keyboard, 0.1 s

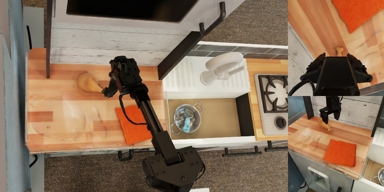R 153 823 254, -4 100 1, -35 -1 -94, 47. Camera 1025, 28 93 26, 96 -29 0

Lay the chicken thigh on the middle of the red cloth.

> a4 f2 w1 e1
